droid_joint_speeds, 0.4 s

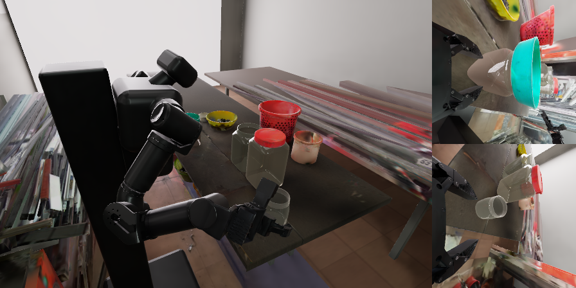R joints 35 -7 -58 -138 -5 40 74, 265 -436 139, 75 31 -58, 38 -92 -1, 103. L joints 43 48 29 -78 33 -26 -74, 241 447 27, 47 -73 -50, -84 -54 0, 81. Camera -174 -873 762, 38 78 -50, 90 -43 1

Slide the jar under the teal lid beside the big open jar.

[0.00, 0.00, 0.00, 0.00, 0.00, 0.00, 0.00, 0.00, 0.07, -0.04, 0.01, -0.22, -0.05, 0.13, 0.20, 0.22]
